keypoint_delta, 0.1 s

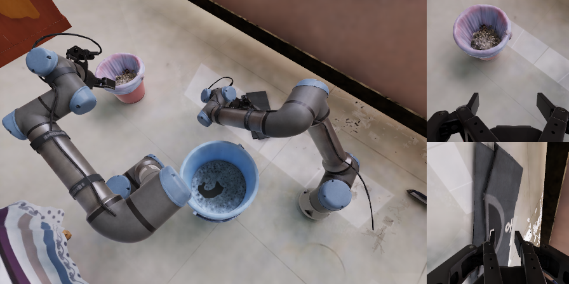R 198 1064 732, 81 57 15, 54 -82 20, 32. L -463 700 590, 3 89 46, 100 -1 -4, 88. Camera 1126, -1 90 43, 100 1 0

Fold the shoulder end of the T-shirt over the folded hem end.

R499497500503497501498504499
